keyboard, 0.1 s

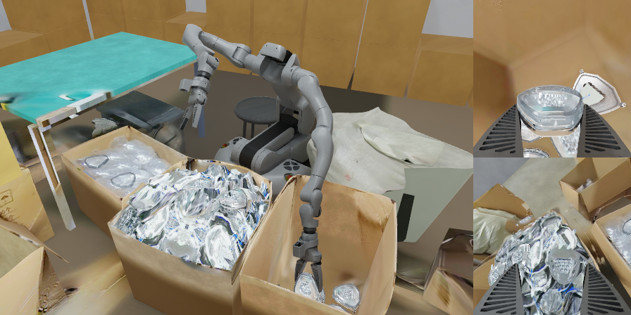R -222 805 1428, -26 67 -69, -55 49 68, 119. L 317 1363 985, -1 85 -52, -68 37 63, 114. Camera 1552, 0 56 83, 100 0 0

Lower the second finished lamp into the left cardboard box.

L> w2 x37
